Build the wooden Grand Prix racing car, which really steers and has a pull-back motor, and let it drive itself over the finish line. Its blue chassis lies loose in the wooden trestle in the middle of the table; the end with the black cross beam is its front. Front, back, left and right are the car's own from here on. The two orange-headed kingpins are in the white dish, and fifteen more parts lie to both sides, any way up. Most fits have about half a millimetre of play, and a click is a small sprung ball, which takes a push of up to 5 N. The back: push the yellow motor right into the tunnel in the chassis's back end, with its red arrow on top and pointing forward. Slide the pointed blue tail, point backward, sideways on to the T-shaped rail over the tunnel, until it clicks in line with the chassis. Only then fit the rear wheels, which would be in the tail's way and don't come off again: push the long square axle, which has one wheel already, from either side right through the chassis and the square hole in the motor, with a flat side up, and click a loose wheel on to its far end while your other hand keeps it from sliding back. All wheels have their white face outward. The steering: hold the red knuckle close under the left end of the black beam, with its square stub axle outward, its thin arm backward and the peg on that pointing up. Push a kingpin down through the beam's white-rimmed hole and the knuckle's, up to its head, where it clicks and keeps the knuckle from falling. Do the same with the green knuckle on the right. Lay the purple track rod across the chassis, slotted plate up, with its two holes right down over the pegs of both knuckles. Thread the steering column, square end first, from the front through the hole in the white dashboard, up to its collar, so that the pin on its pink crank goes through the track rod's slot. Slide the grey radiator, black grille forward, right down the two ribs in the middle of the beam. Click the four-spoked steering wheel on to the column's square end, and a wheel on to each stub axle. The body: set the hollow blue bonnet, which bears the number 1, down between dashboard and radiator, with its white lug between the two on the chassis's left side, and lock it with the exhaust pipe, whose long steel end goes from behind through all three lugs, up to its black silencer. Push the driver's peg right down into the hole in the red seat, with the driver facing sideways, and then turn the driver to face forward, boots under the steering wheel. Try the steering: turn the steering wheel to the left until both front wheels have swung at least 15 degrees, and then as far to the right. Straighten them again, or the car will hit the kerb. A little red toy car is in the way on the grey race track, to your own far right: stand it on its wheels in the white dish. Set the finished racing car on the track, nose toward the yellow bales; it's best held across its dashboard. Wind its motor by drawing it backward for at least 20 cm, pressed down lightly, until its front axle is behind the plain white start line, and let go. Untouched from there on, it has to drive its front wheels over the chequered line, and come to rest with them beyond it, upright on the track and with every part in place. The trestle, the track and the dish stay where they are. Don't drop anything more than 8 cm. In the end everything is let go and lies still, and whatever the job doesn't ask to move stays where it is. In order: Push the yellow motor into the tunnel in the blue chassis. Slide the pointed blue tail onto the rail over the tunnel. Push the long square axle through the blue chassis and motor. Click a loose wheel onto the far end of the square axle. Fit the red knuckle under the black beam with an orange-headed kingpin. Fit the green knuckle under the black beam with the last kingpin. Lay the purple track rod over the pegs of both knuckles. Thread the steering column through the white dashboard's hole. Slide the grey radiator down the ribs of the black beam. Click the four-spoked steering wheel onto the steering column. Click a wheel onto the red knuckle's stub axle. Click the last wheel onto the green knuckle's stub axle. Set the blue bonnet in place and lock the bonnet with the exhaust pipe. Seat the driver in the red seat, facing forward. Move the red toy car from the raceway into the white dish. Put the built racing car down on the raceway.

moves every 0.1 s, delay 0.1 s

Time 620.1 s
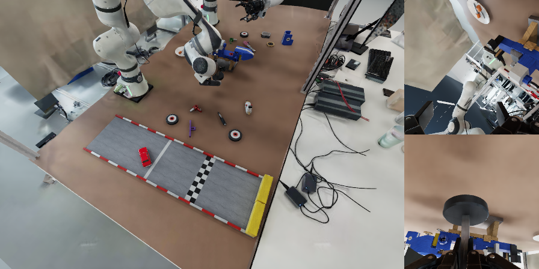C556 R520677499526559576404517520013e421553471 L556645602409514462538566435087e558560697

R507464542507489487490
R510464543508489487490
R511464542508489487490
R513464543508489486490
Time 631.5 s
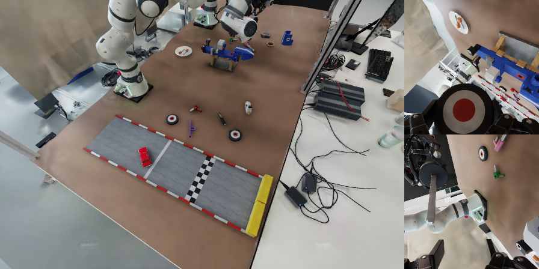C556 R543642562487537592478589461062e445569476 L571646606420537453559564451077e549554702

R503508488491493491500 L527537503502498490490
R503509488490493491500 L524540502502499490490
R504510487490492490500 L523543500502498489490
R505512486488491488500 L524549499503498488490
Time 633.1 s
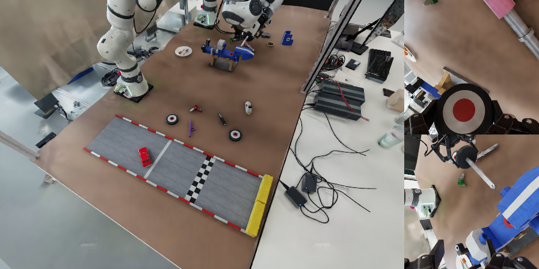C556 R546653548489572569529568433062e442566480 L579690601436560452576554464076e562564693

R507523481484483483500 L508507494498500495490
R506524481484483483500 L512503496498499495490
R506526481483483483500 L512503497498499496490
R504527481483482483500 L511503497498499496490
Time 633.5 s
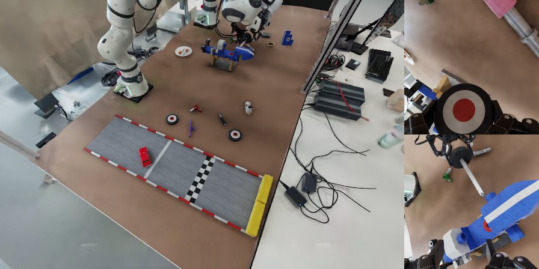C556 R549658543493582557550552431062e442566482 L579691600436560452577553464076e562565691

R503527482483481483500 L508503497498499497490
R502527482484481484500 L505502497
R502527483484481484500 L501502498
R502527484484481484500
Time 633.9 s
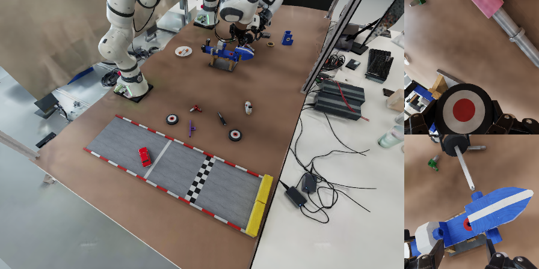C556 R550665539499590544568533435062e441565484 L582692599438561451579550463076e562565691

R502528486484480485500
R502528488484479485500
R502529491485480487500
R502528493487483489500
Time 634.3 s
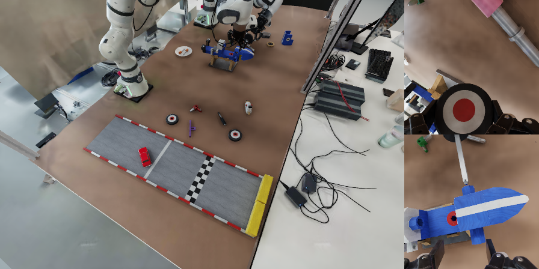C556 R552672537506594532583513446062e441565486 L581692599438561451579550463076e562565691

R502525494489485491500
R502522495492489494500
R503519497494493496500
R504518498495495498500
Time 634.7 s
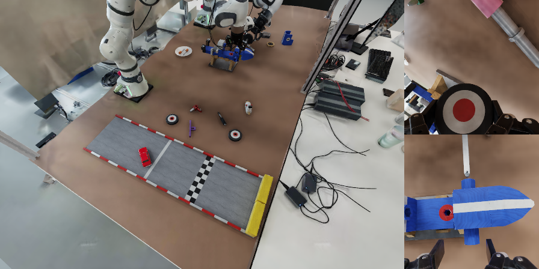C556 R551677536510596527589504454062e441565487 L581692599438561451579550463076e562565691

R505518499496496498500
R505518500497496499500
R506519500497497499500
R506518500497497499500
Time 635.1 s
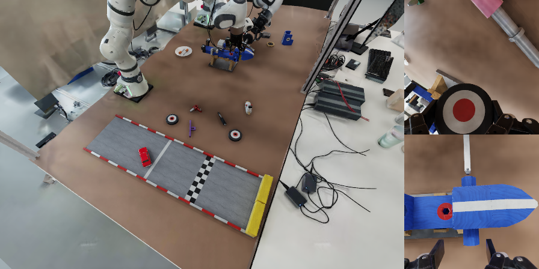C556 R551680537511596526589502455062e441565488 L581692599438561451579550463076e562565691

R506515500497497499500
R505512500497497499500
R505510499497497500500
R505509499497498500500
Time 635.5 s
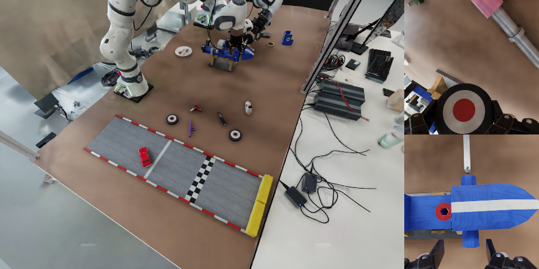C556 R551681537511596525589502455062e442566488 L581692599438561451579550463076e562565691

R505509499498498500500
R505508500
R505506501
R505503501
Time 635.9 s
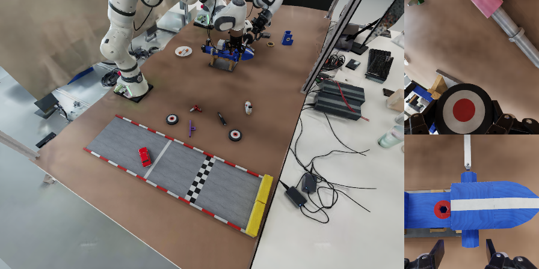C556 R551683536510597523590501457062e443567489 L581692599438561451579550463076e562565691

R505500501
R503499500
R501498500
hold
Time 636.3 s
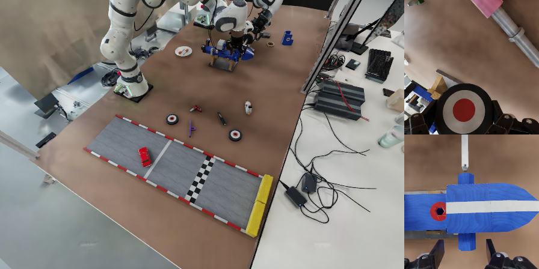C556 R553684537511597524590500457062e444568489 L581692599438561451579550463076e563565691

hold
R498500500
R498500500
R498500500
R498500500
R498500500
R498500500
R498500500
R498500500
R498500500
R498500500
R498500500
R498500500
R498505499499499500486 L499500497
R498510498499499500486 L499500494
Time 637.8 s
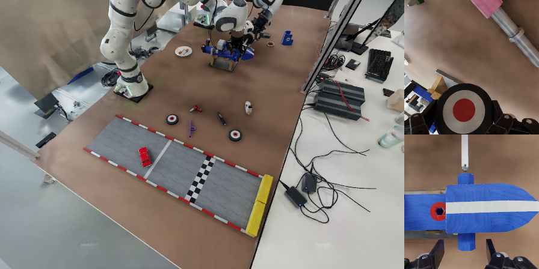C556 R553684537511597524590501457060e444568489 L581692599438561451579550464076e562565691

R498511498499499500488 L499500494
R500513499 L499501493
R501513499 L499502493
R503512500 L499502494
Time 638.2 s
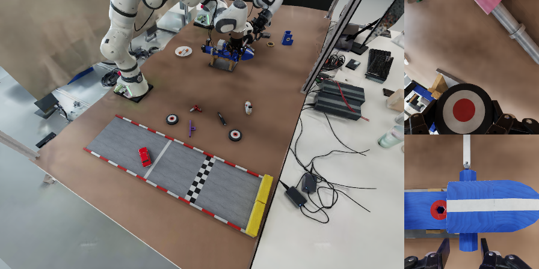C556 R552687537509597524591502458048e445569489 L581692598438561450578550463076e562565691

R505511501 L499503494
R506511501 L500503495
R508511502499501497500 L500503496
R509509501499501496500 L500503496
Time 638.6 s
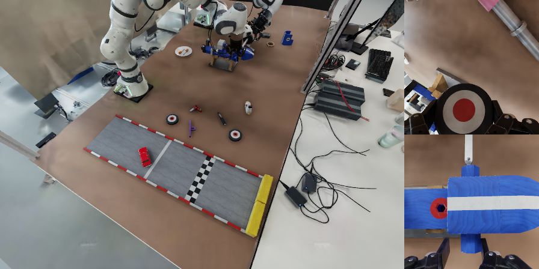C556 R551689537508597523591503458048e446570489 L581691598438561450578550463076e562565691

R509507501499501496500 L500503496
R508504500500501497500 L500503496
R508502500500501497500 L500503497
R508501500500501497500 L501502498
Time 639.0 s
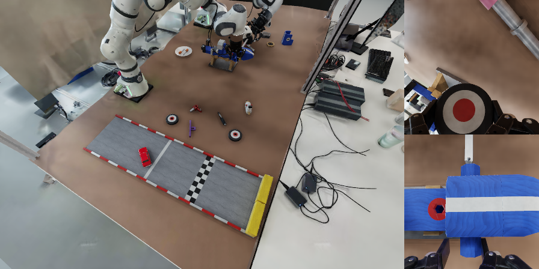C556 R551691537508597523591502458048e447570489 L580692597438561450578550463076e563566691

R506502500500501498460 L501502499
R504502500499501499460
R502502500499501499460
R501500501500501500464
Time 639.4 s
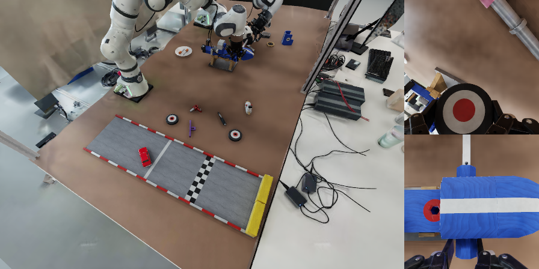C556 R553691537511597523591500458029e447571489 L581692597438561450578550463076e563566690

R500500502500501500471
R500500501500501500471
R500500501500501500471
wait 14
L499499499
L498499497
L496499495
L496499492
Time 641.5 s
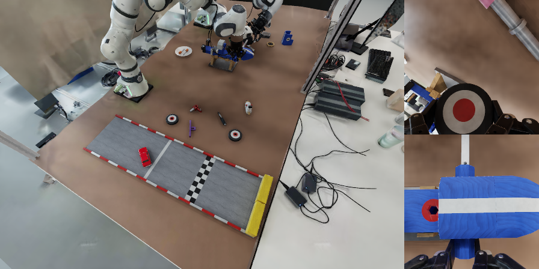C556 R553691537511597523591500458029e447571489 L580692596438561451578550463076e563566690

L496499491
L496499490
L495499488
L496500488
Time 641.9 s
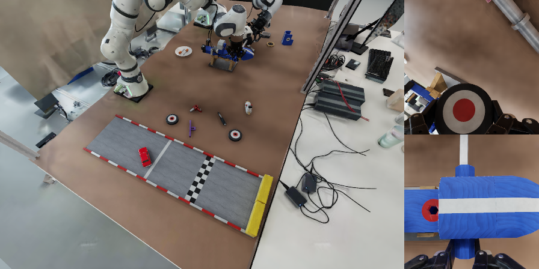C556 R553691537511597523591500458029e447571489 L579692595438561451578550463076e562566689

L496500488
L497500488
L497500488
L496500487
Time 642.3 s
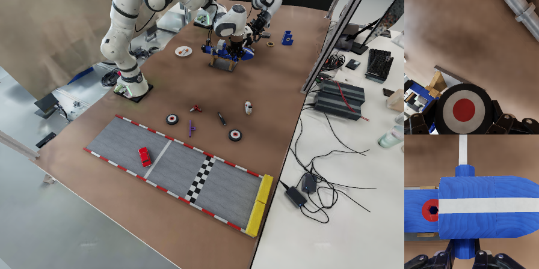C556 R553691537511597523591500458029e447571489 L578692593438562451579550463076e562566688

L496500486
L496500486
L496501486
L496501485
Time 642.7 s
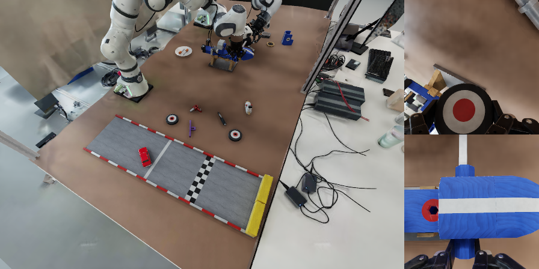C556 R553691537511597523591500458029e447571489 L577692591438562451579549463076e561566687

L496501486
L496501485
L496500485
L496500486499500501490
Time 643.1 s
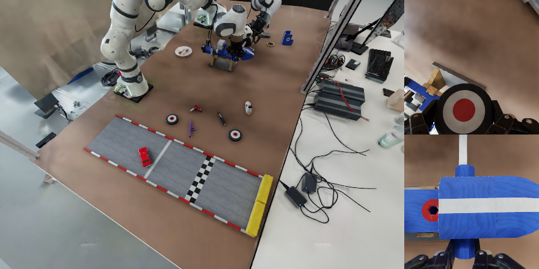C556 R553691537511597523591500458029e447571489 L576692588438562451579550463076e561567686

L496500486
L495500485
L495500486
L494500485
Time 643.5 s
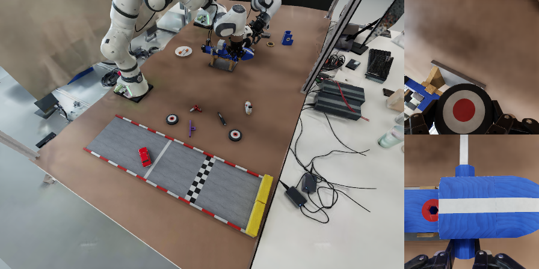C556 R553691537511597523591500458029e447571489 L575692586439562451579549463076e562567685

L493500484
L492500484
L491500482
L491500482
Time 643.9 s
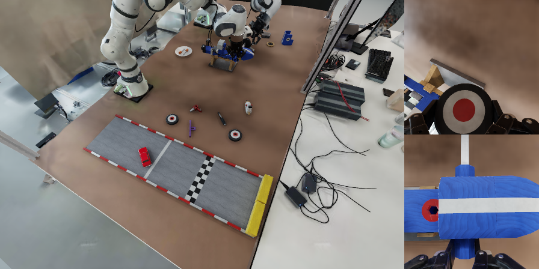C556 R553691537511597523591500458029e447571489 L574692584439562451579549463076e562568685

L492500484
L492499485
L492499485
L493499486
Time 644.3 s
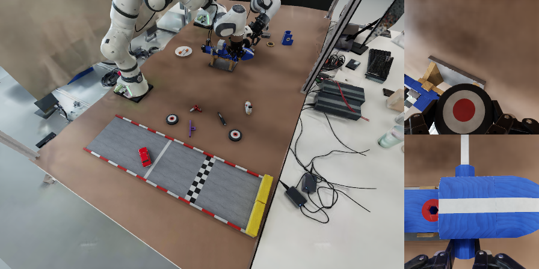C556 R553691537511597523591500458029e447571489 L573692581439562451579549463076e561568683

L493499485
L492499485
L493499485
L492499485
